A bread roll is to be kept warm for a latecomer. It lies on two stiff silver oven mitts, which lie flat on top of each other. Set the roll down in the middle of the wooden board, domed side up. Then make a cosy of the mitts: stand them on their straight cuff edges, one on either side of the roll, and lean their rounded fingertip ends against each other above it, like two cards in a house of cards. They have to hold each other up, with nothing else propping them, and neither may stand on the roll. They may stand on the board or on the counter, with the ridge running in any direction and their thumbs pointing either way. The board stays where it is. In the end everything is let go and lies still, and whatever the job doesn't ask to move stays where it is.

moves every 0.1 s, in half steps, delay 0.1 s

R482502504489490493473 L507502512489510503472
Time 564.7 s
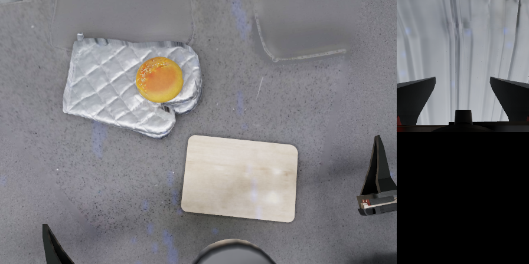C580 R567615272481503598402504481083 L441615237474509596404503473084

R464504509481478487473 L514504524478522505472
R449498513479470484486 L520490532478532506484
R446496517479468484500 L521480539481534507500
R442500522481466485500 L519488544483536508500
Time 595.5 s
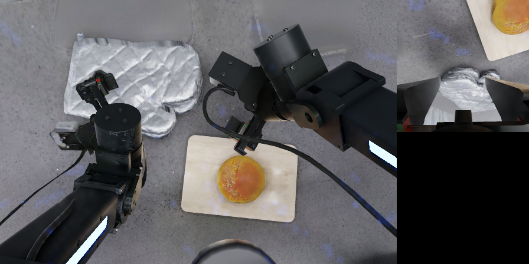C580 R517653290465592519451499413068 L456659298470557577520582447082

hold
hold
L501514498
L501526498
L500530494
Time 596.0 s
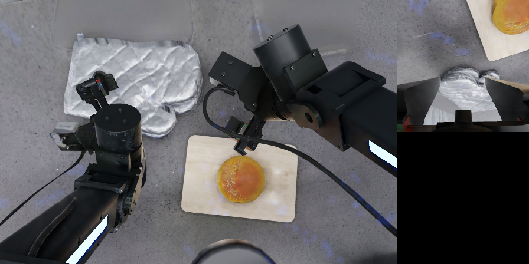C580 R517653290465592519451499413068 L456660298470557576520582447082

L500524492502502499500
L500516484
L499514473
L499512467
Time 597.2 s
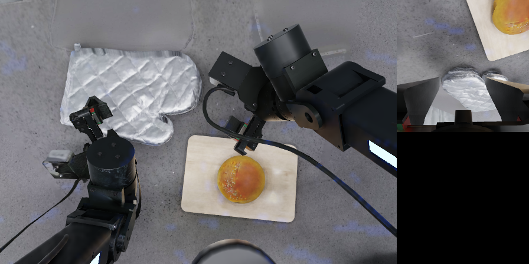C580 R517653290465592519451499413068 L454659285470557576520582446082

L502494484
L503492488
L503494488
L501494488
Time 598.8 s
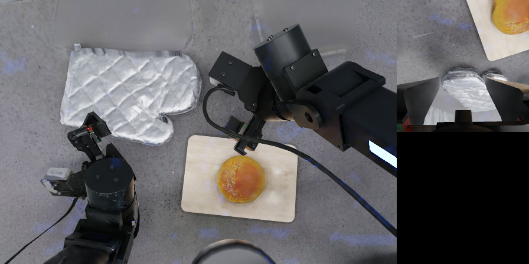C580 R517653290465592519451499413068 L454659279471556577520583447082

hold
L502524501506500502500
L504546501511500505500
L500550506513500506500
L497538518513500506500
L490524530509500505500
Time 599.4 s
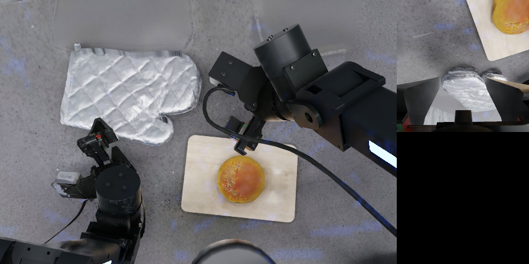C580 R517653290465592519451499413068 L455668280470551580518586452082

L484518535505500503500
L484512537
L486510536
L487508532
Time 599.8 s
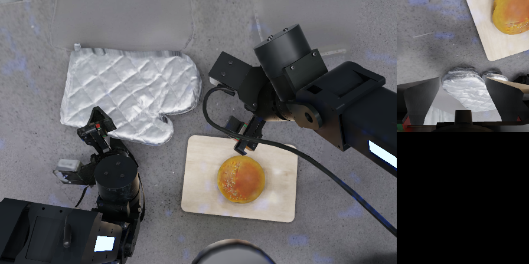C580 R517653290465592519451499413068 L452670286468548582518588456082

L489510526
L494510513
L498510501
L499504498501502502460
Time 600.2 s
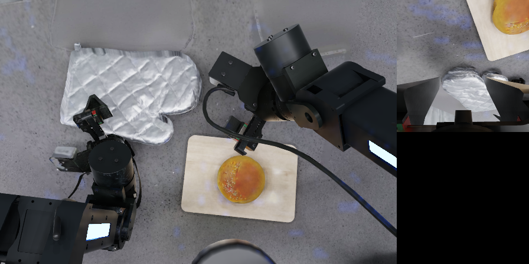C580 R517653290465592519451499413068 L451670291469548582518588456082

L498498499505502503460
L497492503509502505460
L498486506511500505460
L497488503511500507462
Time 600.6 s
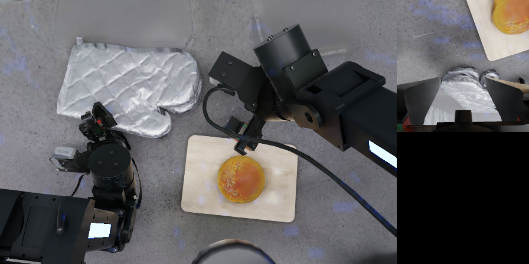C580 R517653290465592519451499413068 L451669291468543584516590460024

L497488503511500507477
L499498498507502506487
L499498498507500506488
L498498499505500505488
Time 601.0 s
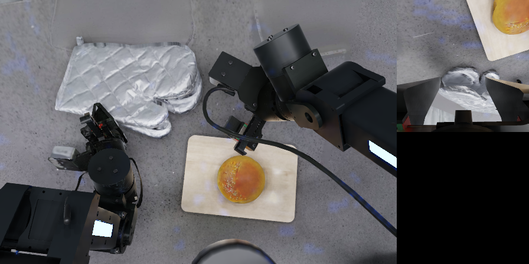C580 R517653290465592519451499413068 L450666292467536587514593467012

L498500499501500502489
L497484503507500489490
L495466509512500476490
L496452514519500468490
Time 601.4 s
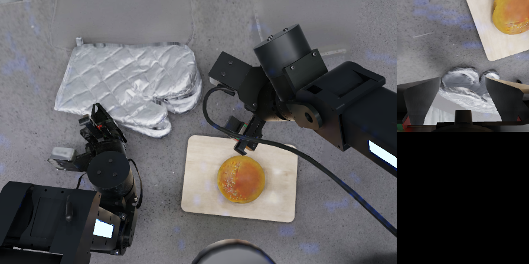C580 R517653290465592519451499413068 L450665292468534588516594470011

L498450516519502466490
L499472510512502478490
L501488504505502491490
hold
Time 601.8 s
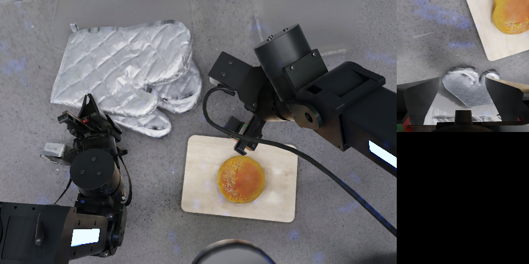C580 R517653290465592519451499413068 L449658294472531591531592478011

hold
hold
L501498502
hold
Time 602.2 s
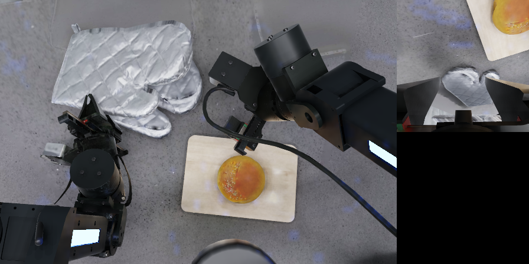C580 R517653290465592519451499413068 L449658294473531591532592478011

hold
hold
L496486484504494486490
L490476466505488474490
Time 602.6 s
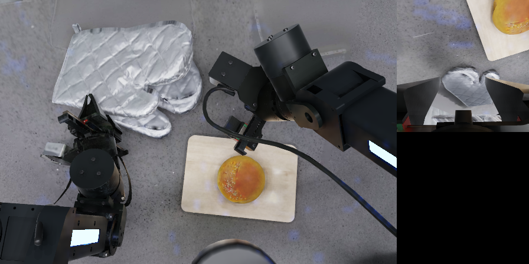C580 R517653290465592519451499413068 L449657294474531591533592478011

R479514494 L487472457504484468490
R458530487 L485478457503484466490
R443536483 L485480457503484466490
R442536487 L485480455503484466490
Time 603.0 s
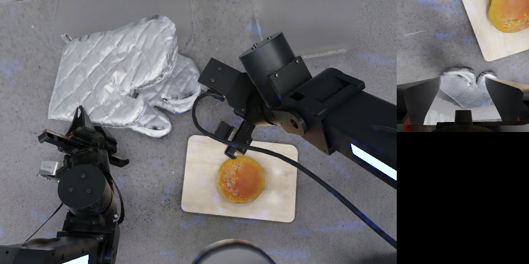C580 R512657288465592518451499413068 L447651286472533590552584485011

R442534491 L487480455503484466490
R442534491 L487480455503484466490
R442534493 L489480456503484466490
R442534493 L489482456503486466490
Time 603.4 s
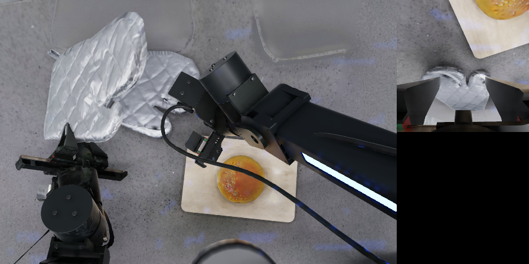C580 R499665285465592518452499413068 L444645277470537588572569495011

R446530494 L490486458502486468490
R454526494 L491490464501488471490
R464522497 L493492471500490477490
R480512499 L496498482500494485490
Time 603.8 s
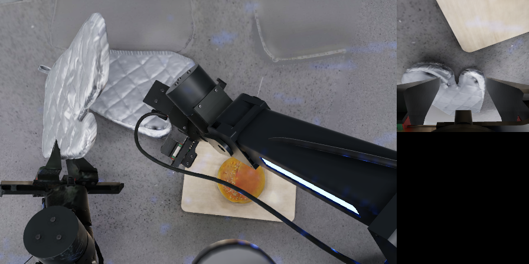C580 R491669284465592519451499413068 L443642270470539587582557503011

R484510500 L498500485499496489490
R482510499 L496498484501496490490
R481514495 L496496484501496490490
R485512496 L497496487501496490490
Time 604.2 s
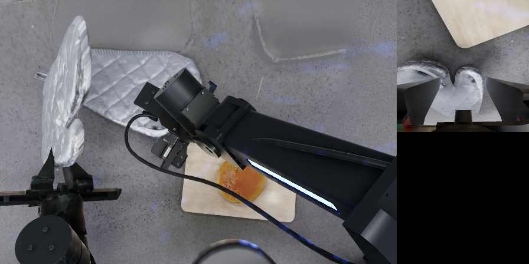C580 R486672284465592519451499413068 L442641267470541586586550506011

R486510498 L499498489500496492490
R486508498 L499498489500496492490
R486508498 L497498489500496492490
R488508499 L496498491500498494490
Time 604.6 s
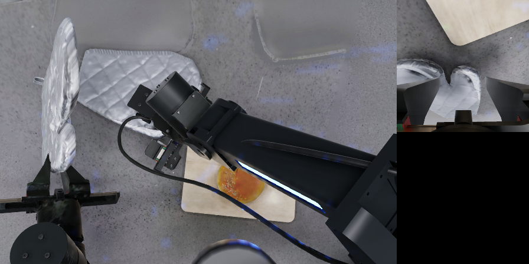C580 R484673284465592519451499413068 L442640265471541586589546508011

R494506498 L500502494
R499504498
hold
hold
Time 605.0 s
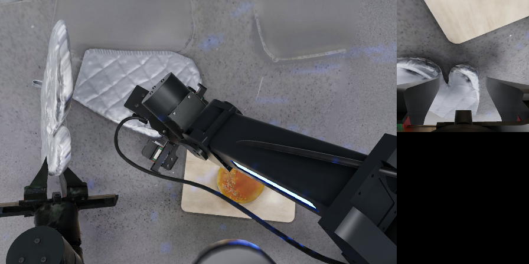C580 R483674284465592519451499413068 L441640264471542586589544509011

hold
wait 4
R495518503
R490534506
R488536507
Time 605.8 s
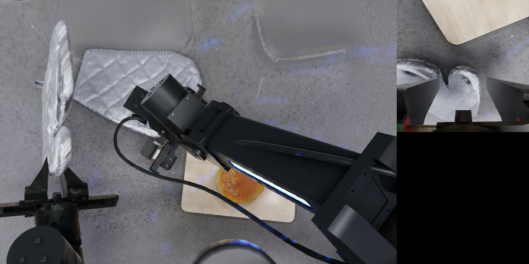C580 R482677284466592519451499413068 L441640264471542586589544509011

R483526510
R478514513
R478508513
R480504513
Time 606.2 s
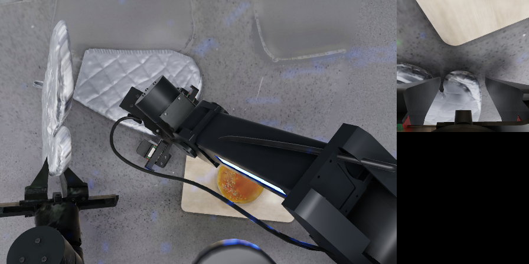C580 R479681286465592519451500413068 L441640264471542586589544509011

R480504511
R490502506
hold
R502502499501502498472
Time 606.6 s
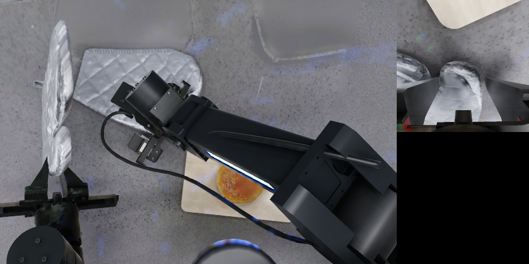C580 R476681288465592520451500413068 L441640264471542586589544509011

R502502499500502500472
R501502498500500500481
R501502498500500500483
R502502499500500500483
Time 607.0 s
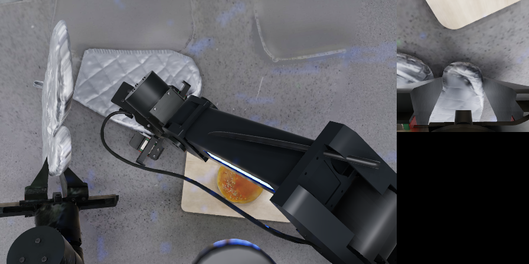C580 R476681288465592520450500413058 L441640264471542586589544509011

R501502498498500499483
R501486498500500500490
R501472498501500502490
R500462500
R495454505504500507490
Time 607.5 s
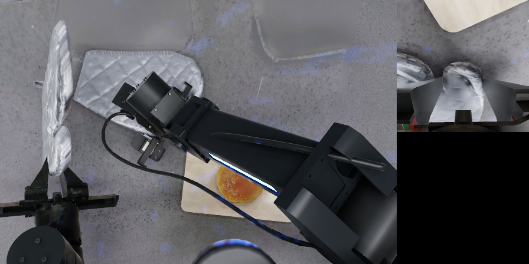C580 R477680287466592520450500413058 L441640264471542586589544509011

R495452505504500507490
R495452505504500507490
R495466505502500507490
R495482505
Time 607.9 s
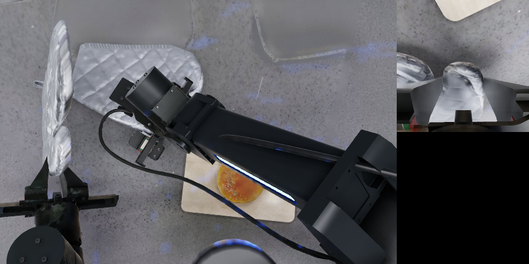C580 R476672287463590521450500413058 L441640264471542586589544509011

R497490505
R497492505
R497490505
R496490507
R497492505
R497492505
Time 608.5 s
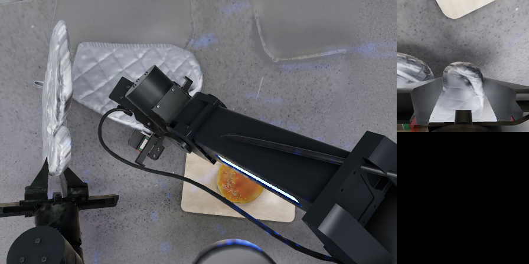C580 R476672287462590521450499413058 L441640264471542586589544509011

R497494503
R497496503
hold
hold
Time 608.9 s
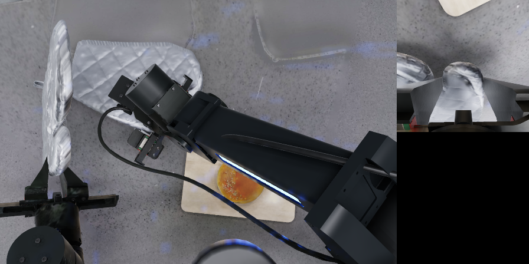C580 R476671288462590521450499413058 L441640264471542586589544509011

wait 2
R509486498491512504490
R519474497482524506490
R528468495477532508490
R532472490473534507490
R533476486471534507490
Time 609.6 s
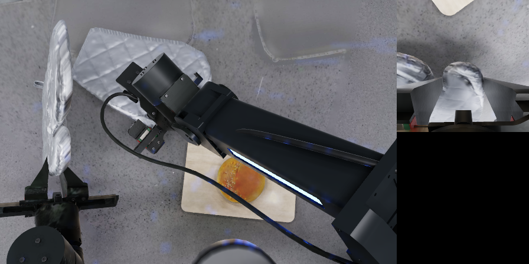C580 R479666288460590519438488422058 L441640264471542586589544509011

R530474487472534505490
R530474487472532505490
R530474487472532505490
R530476487471532507490
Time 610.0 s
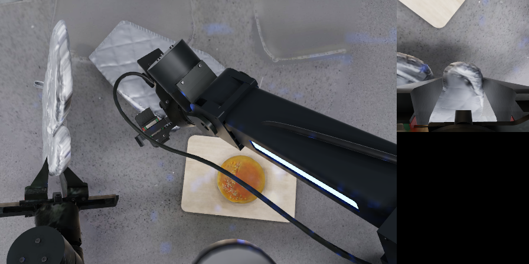C580 R484659287458590512424473441058 L441640264471542586589544509011

R531476485472532505490
R531476485472532505490
R530474487472532505490
R530476487470532504490
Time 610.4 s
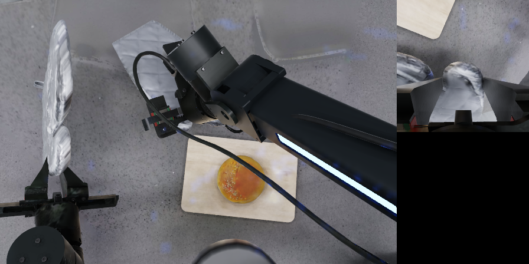C580 R489653285455589506415459466058 L441640264471542586589544509011

R530476487470532504490
R531476485470532504490
R531474485472532505490
R530474487472532505490
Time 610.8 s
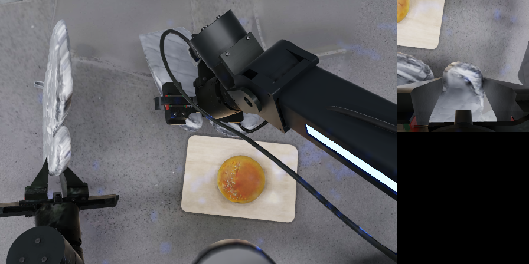C580 R494647284451587500413451492058 L441640264471542586589544509011

R530474487471532507490
R530476487471532507490
R530476487472532505490
R530476489472532505490
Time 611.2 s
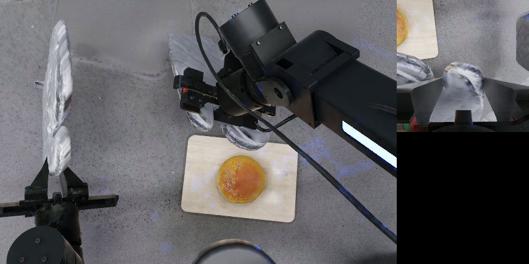C580 R498642283446584498416447515058 L441640264471542586589544509011

R530478489472532505490
R530480487469532506490
R529480485469532506490
R528480487469532506490
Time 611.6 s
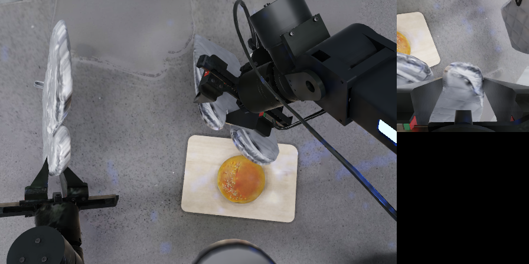C580 R503636282441581496425448541058 L441640264471542586589544509011

R528480487472532505490
R530482487470532504490 L522502495499506498490
R529484485469532506490 L544506491499512496490
R529486485467532506490 L553508487500514494490
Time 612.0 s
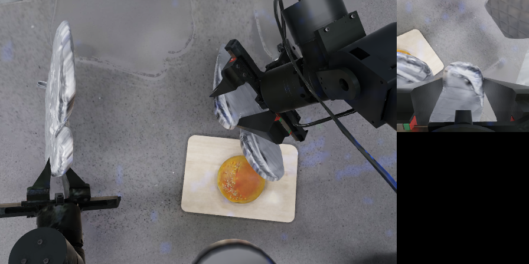C580 R508632281436577496439453564058 L444640264473543587590543506011

R527486484467530506490 L553508487502514494490
R527488484467530506490 L553504489503514495490
R527488484467530506490 L553504489503514495490
R527490484467530508490 L550504491503512495490
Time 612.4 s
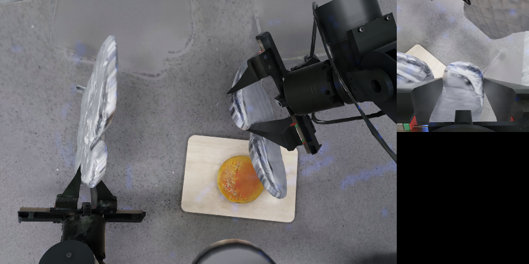C580 R513628280432573496456463582058 L455642261485543589592540496011

R527490484467530508490 L550504491502512494490
R524494486465530507490 L551504489502512494490
R524494486465528507490 L551506487502512494490
R525496484465528507490 L551506489502512494490
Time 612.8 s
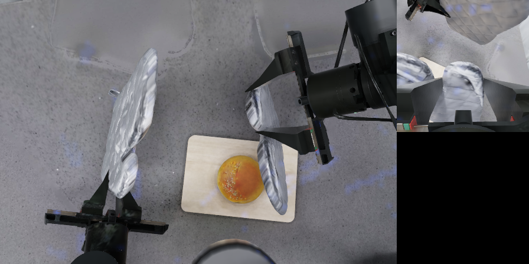C580 R518626279427568497475477594058 L466643259496544590592537487011

R525498484464530509490 L550506491502514494490
R524500486466530510490 L551506489502514494490
R526502488466530510490 L553508487502514494490
R526506488468530510490 L551508487502512494490
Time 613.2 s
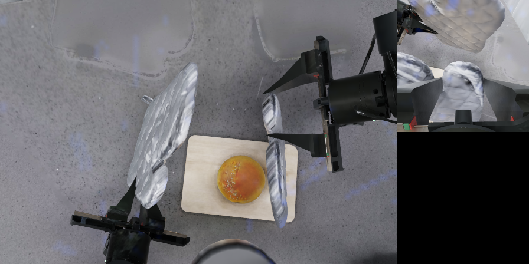C580 R524625278422563500497497600058 L478645256508544590591533475011

R526510486468532510490 L549508488503512495490
R528514487468532510490 L548510490502512494490
R530516489470532511490 L550512491502512494490
R517510490480520507490 L530506496501506496490
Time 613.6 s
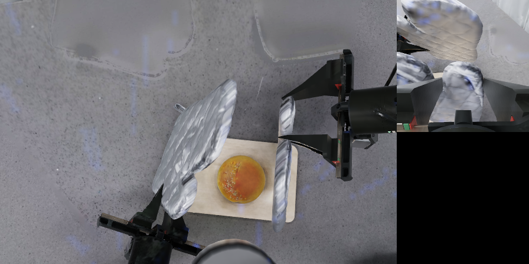C580 R529627277420559506515511598058 L487648254517544588589531467011

R513510489481518507490 L526504497501504496490
R518516488481520507490 L526508497501506496490
R520518487481522507490 L528512495501506496490
R509510490488512505490 L517504498
